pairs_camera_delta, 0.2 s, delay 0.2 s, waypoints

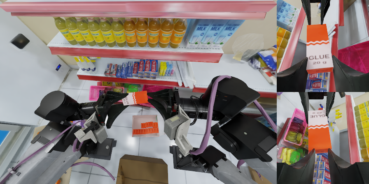R 43 23 328, -96 -5 27, -9 -87 -49, 23. L -46 33 348, 99 -11 3, 8 87 49, 40. Camera 976, -4 -46 -89

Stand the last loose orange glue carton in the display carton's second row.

R: position x=+1 y=+16 z=+0 rotation rx=-0.5 ry=-1.5 rz=-3.5 grip=-1 | L: position x=+4 y=+11 z=-8 rotation rx=+1.1 ry=+2.4 rz=+4.1 grip=-6
